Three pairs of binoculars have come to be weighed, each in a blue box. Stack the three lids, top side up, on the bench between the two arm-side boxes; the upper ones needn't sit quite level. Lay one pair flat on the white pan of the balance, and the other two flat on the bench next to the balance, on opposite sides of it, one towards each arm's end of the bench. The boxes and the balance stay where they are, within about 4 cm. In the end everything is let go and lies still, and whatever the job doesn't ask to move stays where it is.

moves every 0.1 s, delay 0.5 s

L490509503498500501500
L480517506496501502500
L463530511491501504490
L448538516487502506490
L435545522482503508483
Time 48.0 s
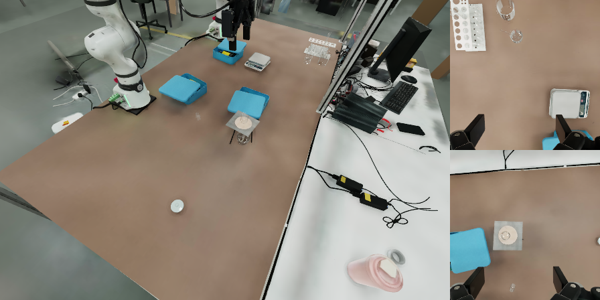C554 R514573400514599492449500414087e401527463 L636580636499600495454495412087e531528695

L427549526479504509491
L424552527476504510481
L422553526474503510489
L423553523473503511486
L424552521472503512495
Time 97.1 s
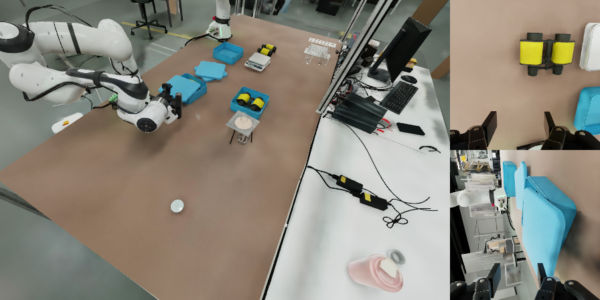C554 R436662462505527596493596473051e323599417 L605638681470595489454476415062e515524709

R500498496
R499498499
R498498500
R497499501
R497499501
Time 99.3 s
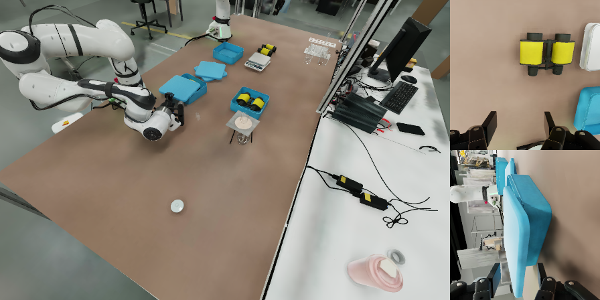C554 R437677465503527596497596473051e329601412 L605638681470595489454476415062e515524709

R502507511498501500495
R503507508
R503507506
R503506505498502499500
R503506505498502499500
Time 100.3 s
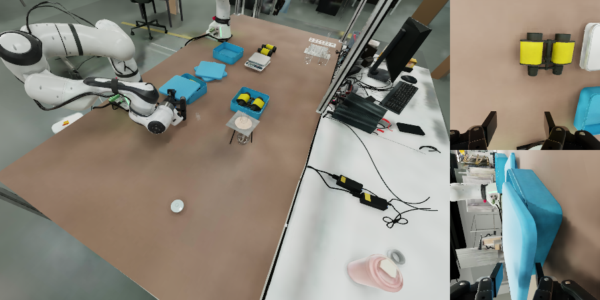C554 R438679475503528596498596472046e330601410 L605638681470595489454476415062e515524709

R500497499500500500493
R500491499500500500487
R500485499500500500492
R501476500500500500488
R501469501500501500494
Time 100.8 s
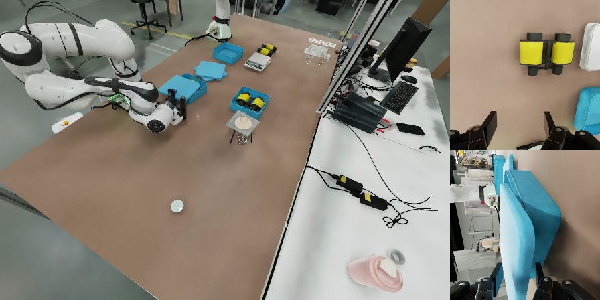C554 R438680476504529596499596471045e330601411 L605638681470595489454476415062e515524709

R500463503501502501490
R499461504502502502494
R498463503502502503476
R497466501502501503480
R496468499502501503482
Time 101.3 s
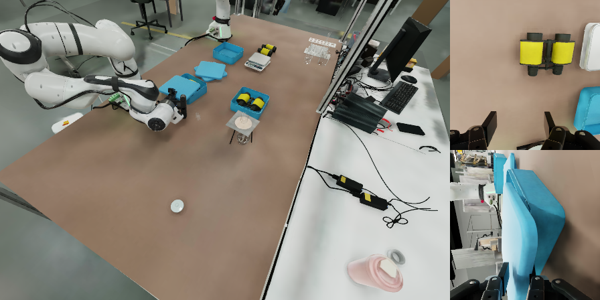C554 R438678477504530595500595470028e330600411 L605638681470595489454476415062e515524709

R496471497501500502484
R495469495501500502485
R495463496502500503485
R495468497503500503485
R495476497503500503490
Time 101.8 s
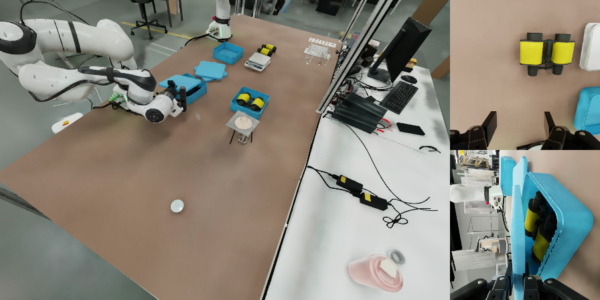C554 R439667479505530595501595470016e327596414 L605638681470595489454476415062e515524709

R495483497503500503490
R496486497503500503490
R496486497503501502490
R496486497503500502490
R497489496503501502490e496498505
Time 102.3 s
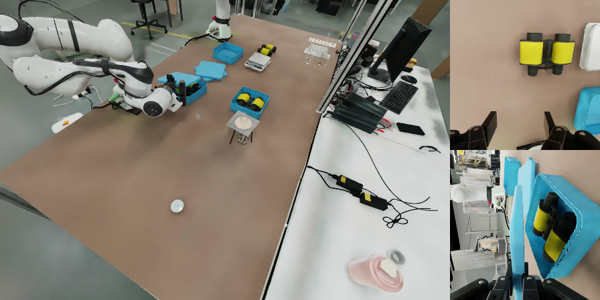C554 R439660479505531595501595468014e325593417 L605638681470595489454476415062e515524709

R499493497
R500497498
hold
hold
hold
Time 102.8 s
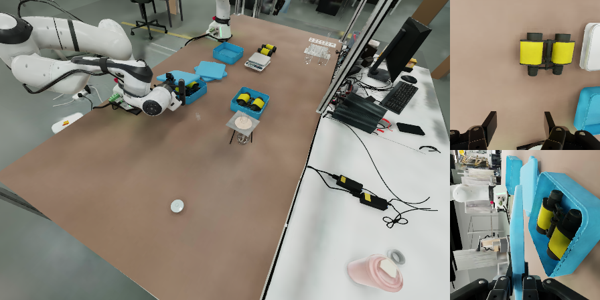C554 R438658478504530595499595470014e324593418 L605638681470595489454476415062e515524709

R508500509499497500490
R516500520499495500490
R530499538499491501490
R543499553499488501490
R553497565500484501490
R558497571500481502490
R561497572500478503490e649519446
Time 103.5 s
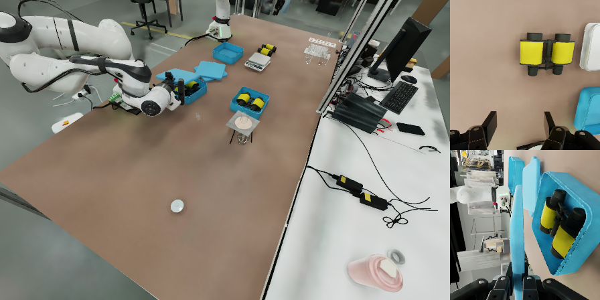C554 R438656479504529596498596471014e325593417 L605638681470595489454476415062e515524709

R562497571500477503490e660514466
R563499570499476503490
R563500568498476503490
R562501568499476503490
R560501566499475504490e640503554
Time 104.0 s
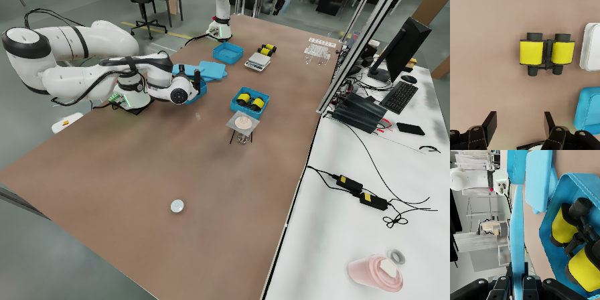C554 R451656498486530594501595469014e352596400 L605638681470595489454476415062e515524709

R558502565499476504490e629501571
R559504564498476504490
R555510557498478502490
R552515552498481501490
R542526539499485501490e560508582
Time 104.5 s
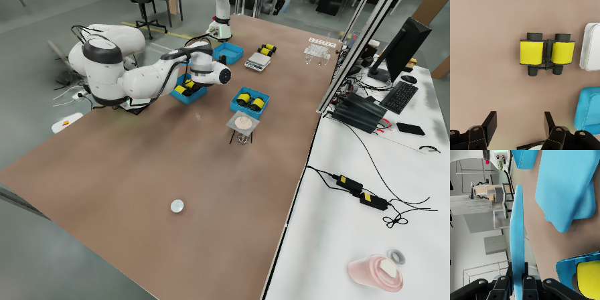C554 R471654524456532584508594468014e408599398 L605638681470595489454476415062e515524709

R534536528500489501490e545512573
R523545513501492501490
R516548502500493501490
R510543497500495501490
R506540496500497501490e510508524
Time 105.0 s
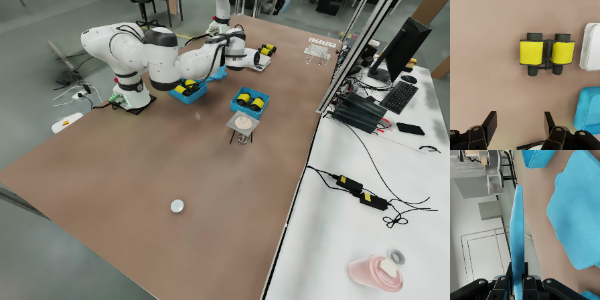C554 R490652551432532565513594468014e448600426 L605638681470595489454476415062e515524709

R504537497e508504519
R502534498
R501530497
R500527497
R500524496498498499514
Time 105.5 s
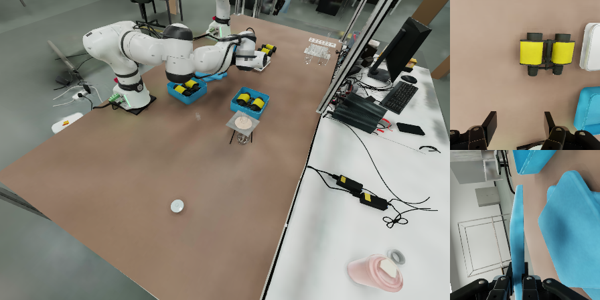C554 R495662555426531560514594469014e457603442 L605638681470595489454476415062e515524709

R500522496498498499508e504493513
R501525494496498498520e504490514
R502529491494498496512
R503532489491498494514
R503533488489498493500
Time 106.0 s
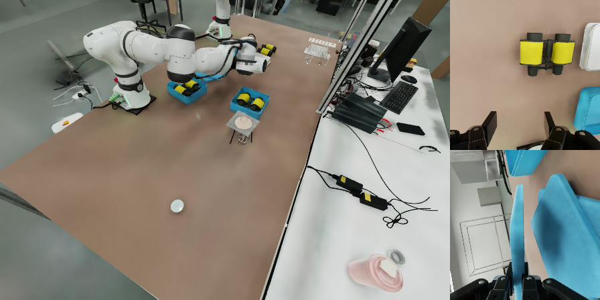C554 R496667555426530560514594470014e459604445 L605638681470595489454476415062e515524709

R504535488487498493500
R505537489486498492500
R506535487487499492500
R507533484488499492500
R508530480489499494500
